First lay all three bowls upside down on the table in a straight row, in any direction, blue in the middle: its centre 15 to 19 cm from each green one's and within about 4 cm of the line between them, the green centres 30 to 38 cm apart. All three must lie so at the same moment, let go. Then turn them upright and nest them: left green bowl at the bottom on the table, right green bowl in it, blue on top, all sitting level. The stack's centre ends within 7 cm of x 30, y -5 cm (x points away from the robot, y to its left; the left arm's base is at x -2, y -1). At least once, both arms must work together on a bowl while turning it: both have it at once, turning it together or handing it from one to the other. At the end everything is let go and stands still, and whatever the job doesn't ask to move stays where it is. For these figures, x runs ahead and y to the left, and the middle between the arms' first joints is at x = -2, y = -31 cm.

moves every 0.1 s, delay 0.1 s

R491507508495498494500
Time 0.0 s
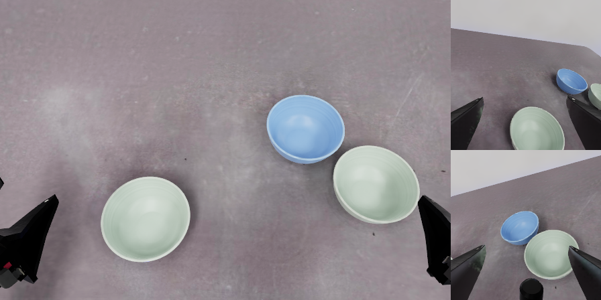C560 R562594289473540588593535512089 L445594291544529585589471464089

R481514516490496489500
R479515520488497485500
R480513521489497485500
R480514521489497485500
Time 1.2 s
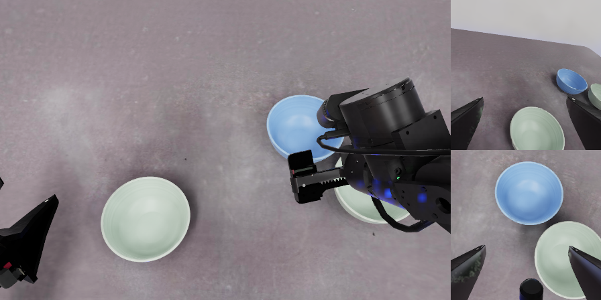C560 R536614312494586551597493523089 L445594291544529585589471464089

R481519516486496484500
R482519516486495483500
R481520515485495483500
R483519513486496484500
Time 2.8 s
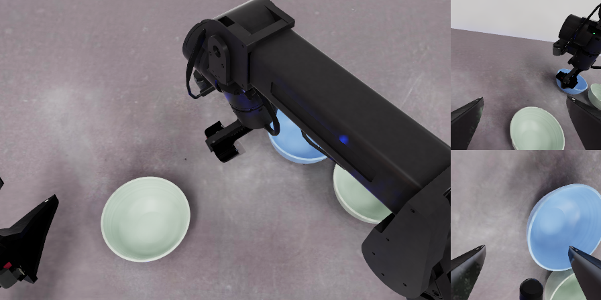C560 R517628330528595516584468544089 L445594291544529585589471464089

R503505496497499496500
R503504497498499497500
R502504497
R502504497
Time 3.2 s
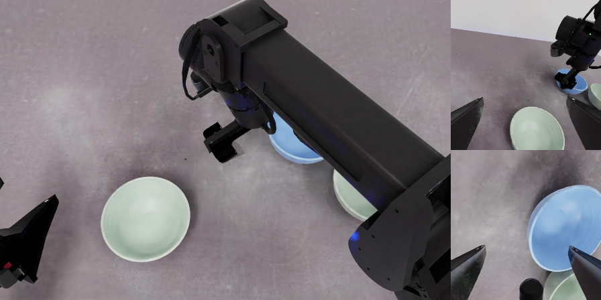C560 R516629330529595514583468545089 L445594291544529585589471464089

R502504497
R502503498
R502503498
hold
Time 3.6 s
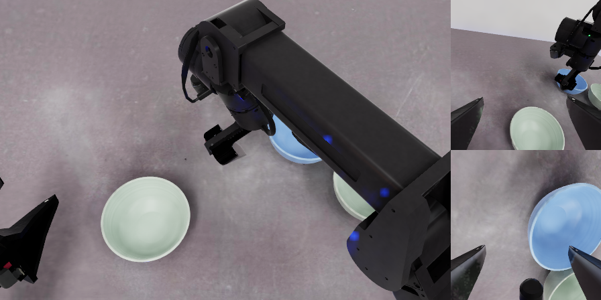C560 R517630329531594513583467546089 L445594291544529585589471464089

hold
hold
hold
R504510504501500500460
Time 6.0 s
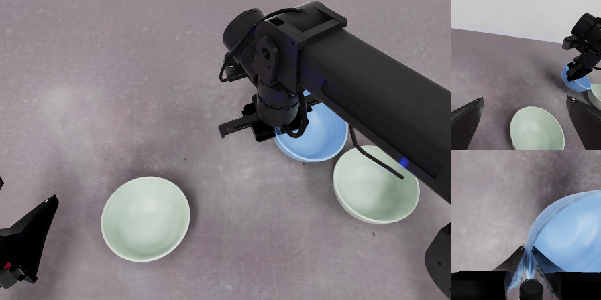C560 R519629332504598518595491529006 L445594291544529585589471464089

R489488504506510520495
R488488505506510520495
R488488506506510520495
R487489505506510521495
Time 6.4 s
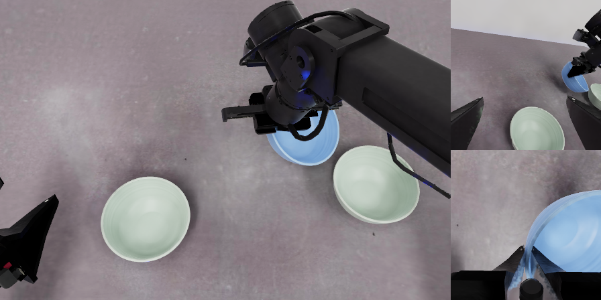C560 R516625332484595526598512516006 L445594291544529585589471464089

R487488506506510521495
R486487507506511521495
R485487507507511521495
R485487506507510521495
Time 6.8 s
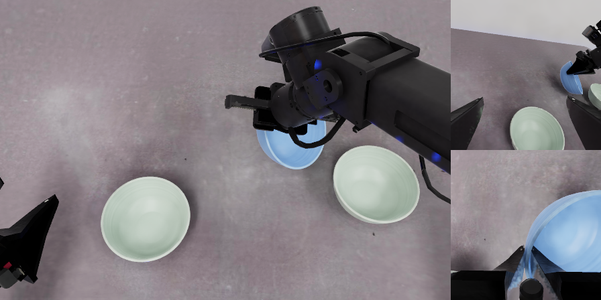C560 R513622333467587536594534504006 L445594291544529585589471464089

R485486507507510521495
R485485508507510521495
R486485508507510521495
R486485507507510521495
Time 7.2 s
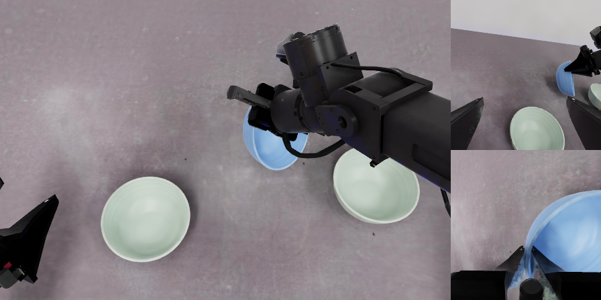C560 R509619334454575547584555496006 L445594291544529585589471464089

R485484506507509521495
R485483506507509521495
R485482506507509522495
R486482505508510522495
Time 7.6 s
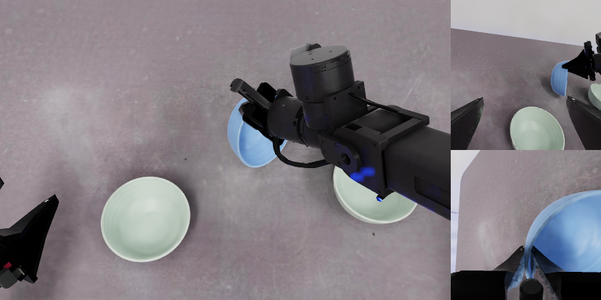C560 R506617335445559559567573490006 L445594291544529585589471464089

R487481505508510521495
R488481506508510521495
R489481507508510521495
R488486506507510521495
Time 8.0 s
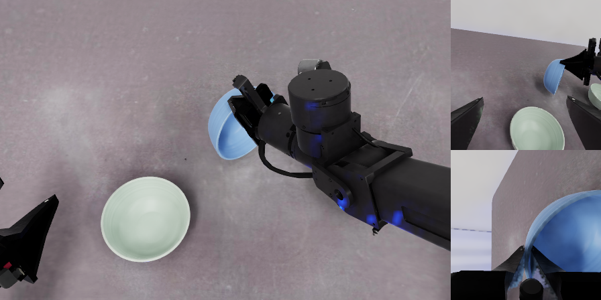C560 R501613336441540570546588489006 L445594291544529585589471464089

R488489505507510521495
R489492504507510521495
R490493504507511521495
R491497503506509519495
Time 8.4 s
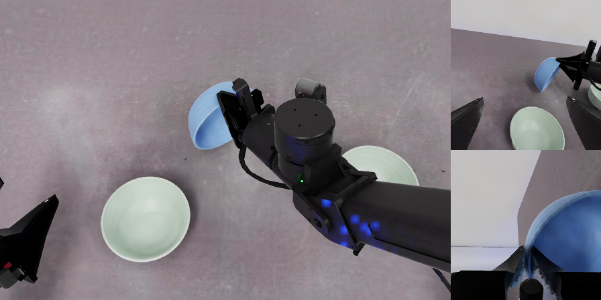C560 R497612338443520580523597491006 L445594291544529585589471464089

R492499502506508517495
R495504502505506512495
R498507501504504508495
R499505500503502505495
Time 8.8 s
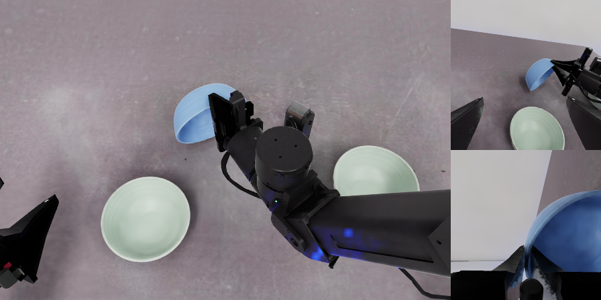C560 R494615339449507586506600495006 L445594291544529585589471464089

R499504499502500503495
R499504499
R500506499
R500506499
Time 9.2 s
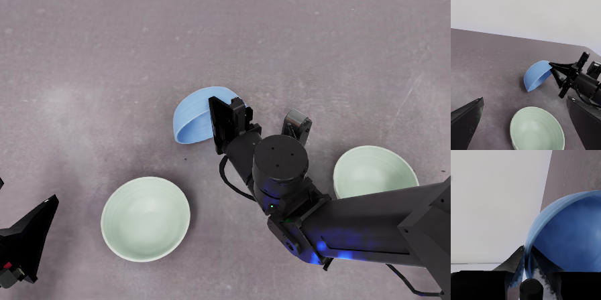C560 R494617339450504587503600497006 L445594291544529585589471464089

R500509498
R500511498
R500510498
R500510498
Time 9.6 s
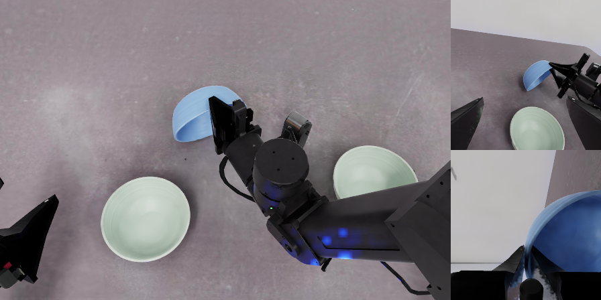C560 R494617339450501587501600499006 L445594291544529585589471464089

R500510498
R500510498
R500510498
R500510498
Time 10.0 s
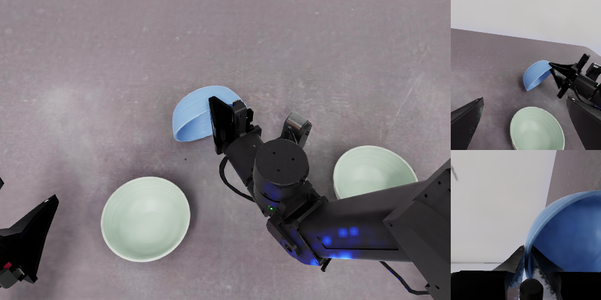C560 R494617339450501587501600500006 L445594291544529585589471464089

R500509498
R500508499
R500508499
R500508499
R500507499
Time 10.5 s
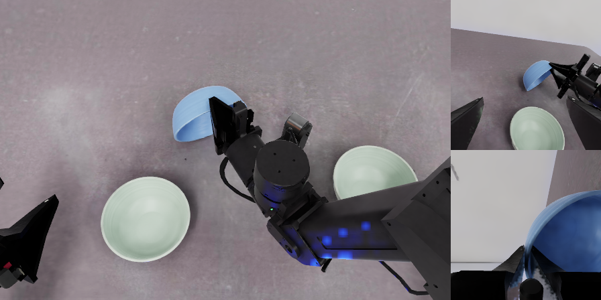C560 R494617339450500587500600500006 L445594291544529585589471464089

R500507499
R500507499
R499507499
R500507499
R500506499
R500506499
R500506499
R499506499
R499507499
R501510495498500498514
R502513491497500498512
R505511487497500498508
R508505487
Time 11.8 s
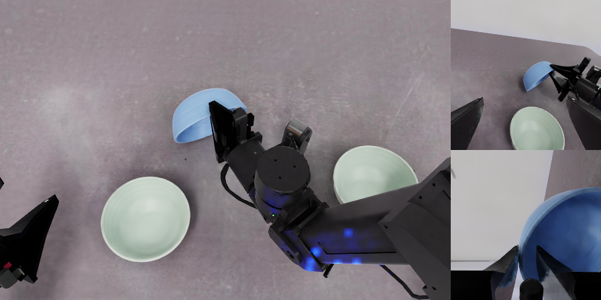C560 R495619336449502586501600499018 L445594291544529585589471464089

R507504493498502498500
R506503493
R507502492
R507501493
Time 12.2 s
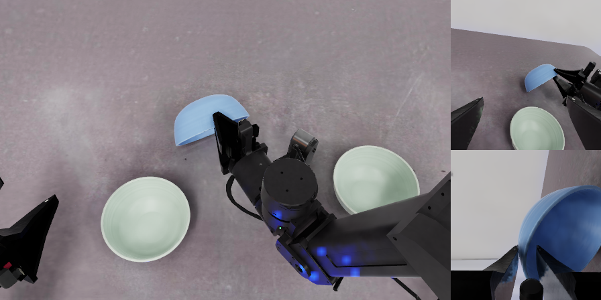C560 R496620332449504586503600497018 L445594291544529585589471464089

R506499496499502500500
R506498497
R506498496
R506497496
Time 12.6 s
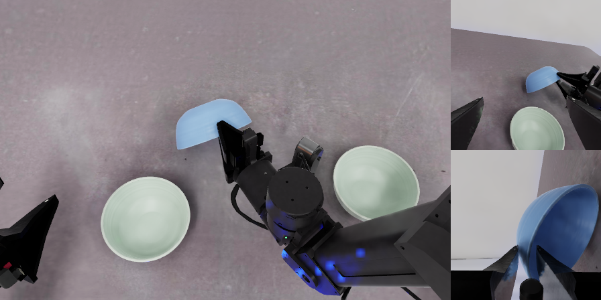C560 R498621329448506585504600495018 L445594291544529585589471464089

R506495497501502501500
R503482501504502504500
R500475504506502506500
R500474504507502506500
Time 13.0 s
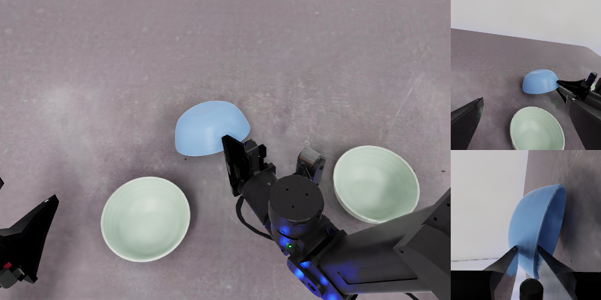C560 R500628327449515585509599489019 L445594291544529585589471464089

R500474504507502506500
R499474504507502506500
R499474504507502506500
R499476504507501506500
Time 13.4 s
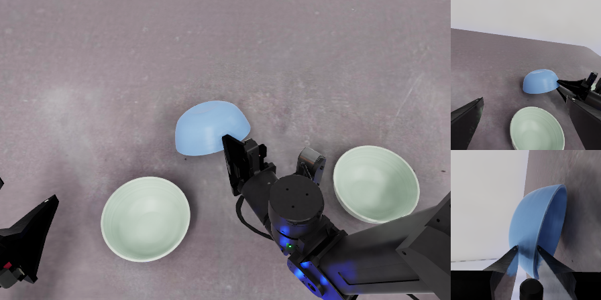C560 R500626327450514585509599489018 L445594291544529585589471464089

R499482503505501505500
R500489502503500503500
R500494502
R500497501
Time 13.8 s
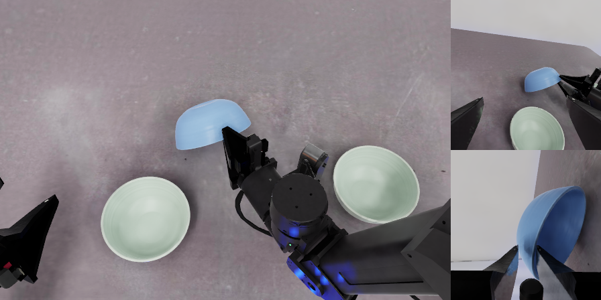C560 R500622328450508586505600494018 L445594291544529585589471464089

hold
hold
hold
hold
R498504501493500496540 L503506504496506504500
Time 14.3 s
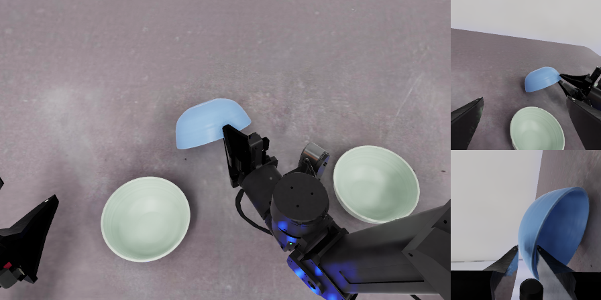C560 R500621328450507586504600494018 L445594291544529585589471464089

R496508501487500492540 L507512508491511508500
R497516499482500488540 L510515509489515511500
R500524495480500487537 L510514509490516512500
R503530492480500487524 L510514509490516511500
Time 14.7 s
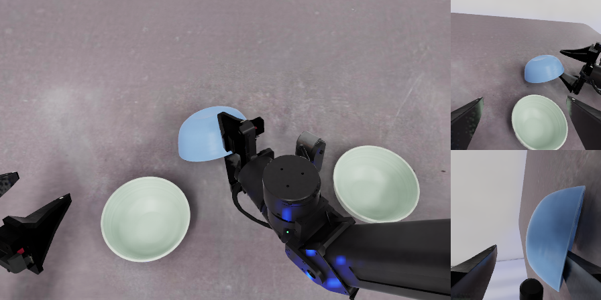C560 R499623328451524584512597480072 L447599294550543575587475457089

R505532491480500488509 L510514509490516511500
R505532490482500489500 L511514508490516511500
R506530490484500490500 L510515508489517511500
R508524487487500492500 L509515508489516511500
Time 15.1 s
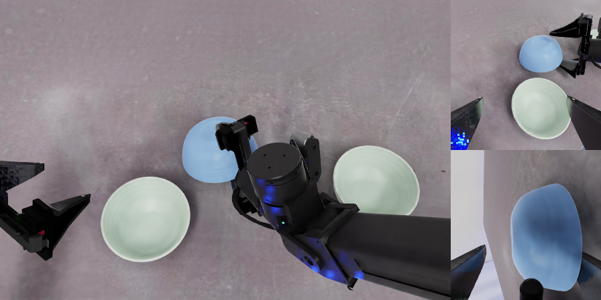C560 R500632325456548575525587458088 L450605298556561557580480444089

R510518485490500493500 L508516508489516511500
R513502482494500495500 L508515508489516512500
R514491480497500497500 L508515508489516512500
R518483485500498495500 L508516507489515511500
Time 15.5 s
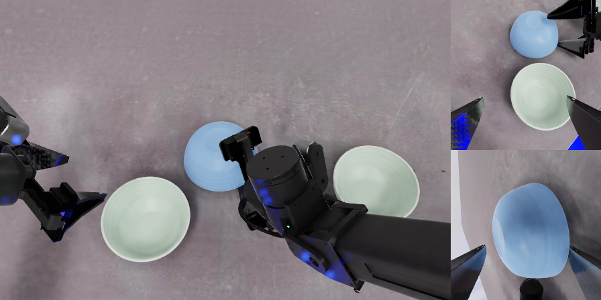C560 R503635320459559570530581450088 L454611302554576535570482431089

R523483489501496492500 L507516507488515511500
R530487494503492487500 L507516507488515511500
R534492498504489483500 L507516506488516511500
R536495500505488481500 L507516505487516511500
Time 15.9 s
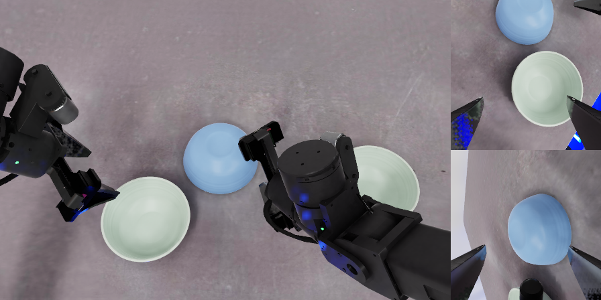C560 R512626317459559569540580455088 L457617306547587514559481421089

R535495500505487481500 L507516505487515511500
R533495499505487482500 L506515504488514510500
R528496499504488484500 L505513503489513509500
R522498498503490486500 L504510501490510507500
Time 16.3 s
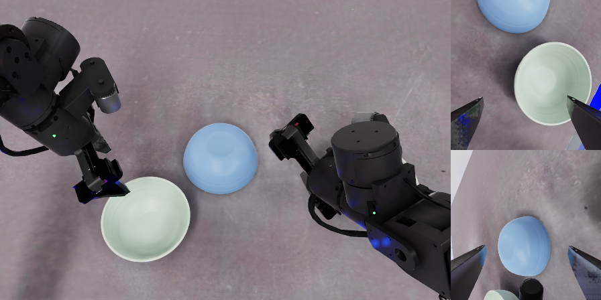C560 R525622318462563568561573467088 L460623310535594494547478414089

R512501498501494491500 L504511501490510508500
R504501499500497496500 L504511502490511508500
L504511501490510507500
L501506497492506504500
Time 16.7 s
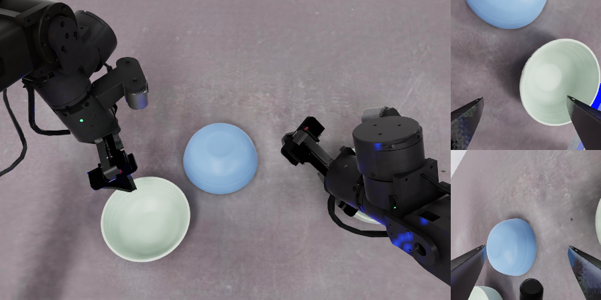C560 R529622317463565566569567473088 L462626313523596482538474411089

L501505496493505503500
L502505498493505504500
L503507499493506504500
L502507498493506505500
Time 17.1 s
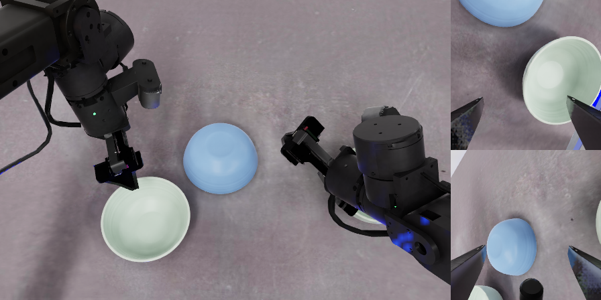C560 R529622317463565566569567473088 L463628314517595476534471410089

L502507498492506505500
L501505497493505503500
L500503495495503501500
L499501495496501501500
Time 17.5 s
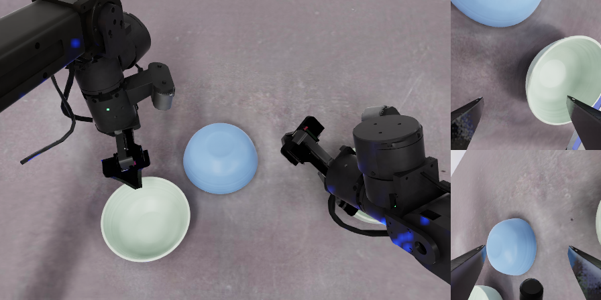C560 R529622317463565566569567473088 L463630315511595470529468410089

L500501495497500501500
L500502495497500500500
L500502495497500500500
L500502496
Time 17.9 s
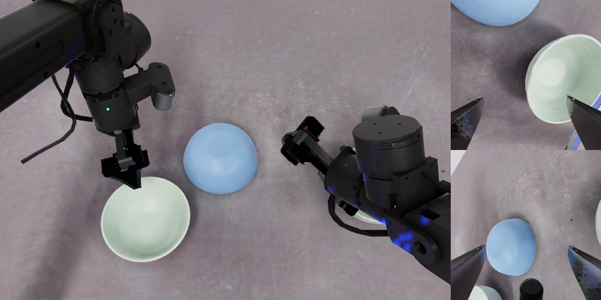C560 R529622318463565566569567473088 L463630315510595470529468410089

L501501497
L501501498
hold
hold
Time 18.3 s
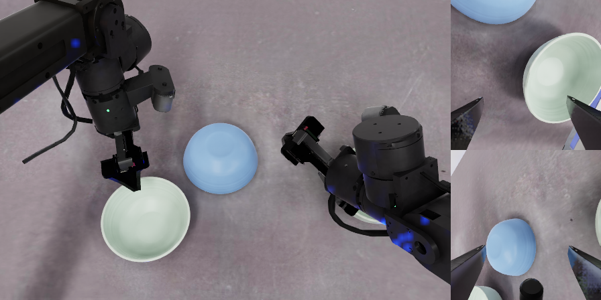C560 R529622318463565566569567473088 L463630314510594468529466410089

hold
hold
L502511496500500500460
L503521493500500500460
L504522494501500500460
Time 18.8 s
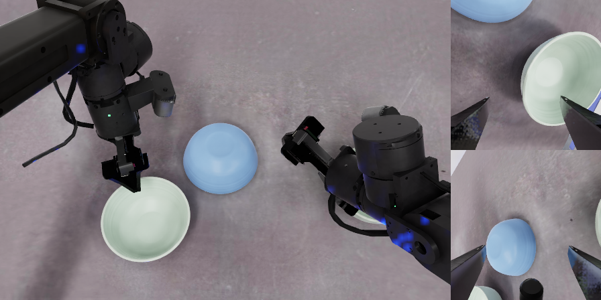C560 R529622318463565566569567473088 L463633312510594466529465411066

L504518497502500499460
L503511500502499499460
L502506501502499500474
L501501501501499500493
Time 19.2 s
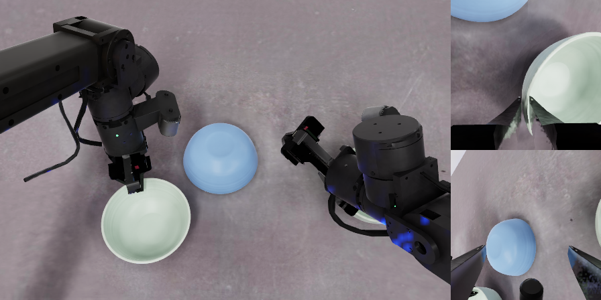C560 R529622318463565566569567473088 L464640310510594467528465411007

hold
L500498501
L500498501
L500498501
L500498501
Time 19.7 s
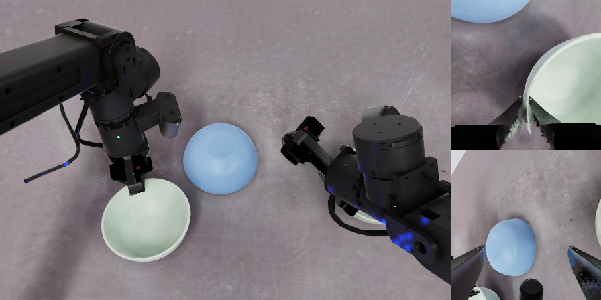C560 R529622318463565566569567473088 L464641310510594467529465411006

L499488503504500501496
L499477505507500502496
L497475508511500505496
L496479509514500507496
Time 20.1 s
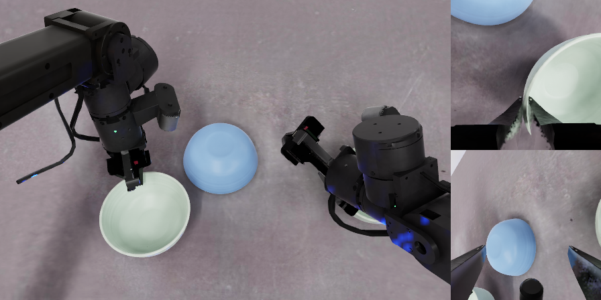C560 R529622318463565566569567473088 L464635311509596473529471409006

L495484512517499508496
L494486515520499508496
L494487517521499509496
L494487518521499509496
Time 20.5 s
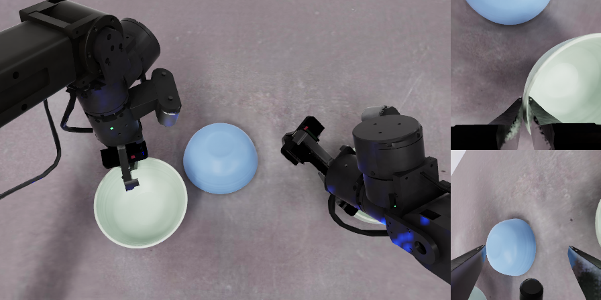C560 R529622318463565566569567473088 L463628315501600495531495405006

L494488519521499509496
L494488521522498509496
L494489522522498508496
L494489523523499508496
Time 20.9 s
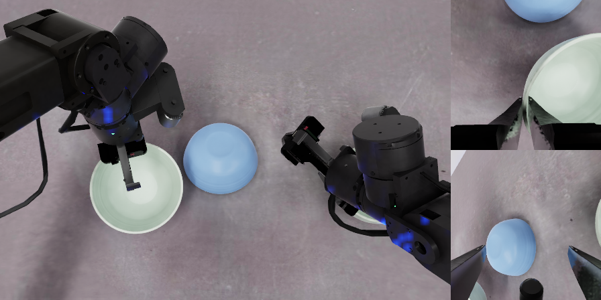C560 R529622318463565566569567473088 L461623320491598520530522407006

L493488524523499508496
L494487525524499508496
L494487526524499508496
L494486526524499509496
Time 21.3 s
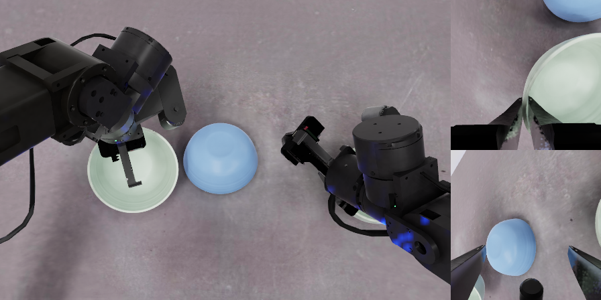C560 R529622318463565566569567473088 L459620327483588545527548416006

L494484526524498509496
L494483525524498508496
L493483525524499508496
L493482524525499508496
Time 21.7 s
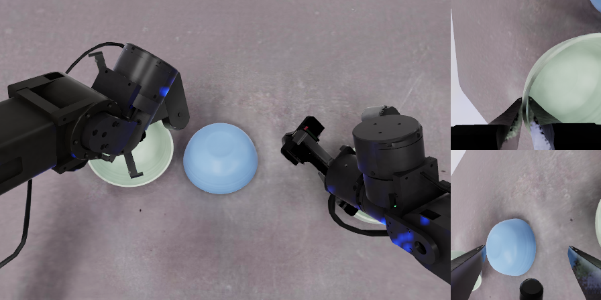C560 R529622318463565566569567473088 L457617334475571565521570432006

L494481524525498508496
L495480524525498508496
L494481524525498508496
L493484523525498508496
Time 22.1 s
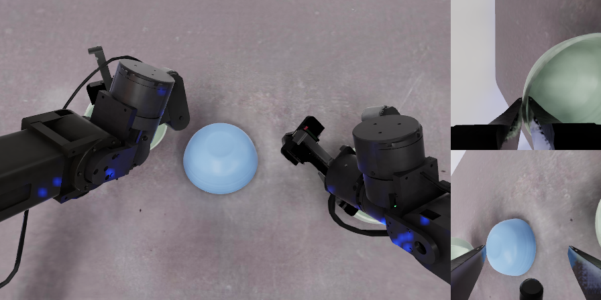C560 R529622318463565566569567473088 L455613342469548582513587453006

L492486523525498508496
L491488522526497507496
L491491519523497506496
L492493515521497505496
